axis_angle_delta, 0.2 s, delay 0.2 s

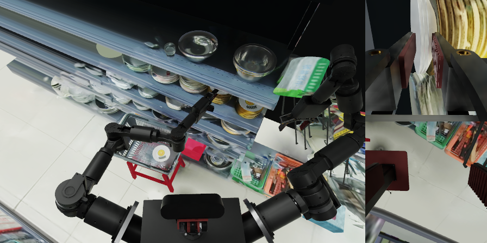R 322 -464 148, -2 1 -100, 1 -100 -1, 86. L 573 -153 106, 79 -56 -26, -21 15 -97, 18. Camera -95 13 962, 50 1 -86, -2 -100 -3

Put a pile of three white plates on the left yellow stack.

right position: 0.0 0.0 0.0
left position: -0.9 0.4 0.2; gripper: 2.3
